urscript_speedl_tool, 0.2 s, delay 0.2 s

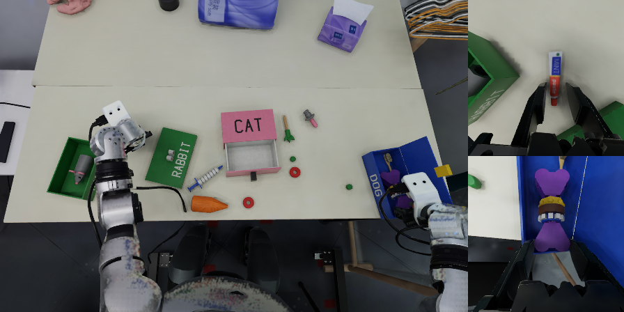R 456 635 47, 21 96 20, 95 -25 21, 51. L -260 676 239, -31 90 29, 81 9 58, 30. Camera 691, 3 96 27, 100 -3 0

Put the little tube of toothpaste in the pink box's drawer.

speedl(in_tool([0.000, 0.000, 0.000, 0.00, 0.00, 0.00]), a=5) # right
rq_move(224) # right
speedl(in_tool([0.001, 0.000, -0.002, 0.02, -0.01, 0.00]), a=5) # left
rq_move(197) # left
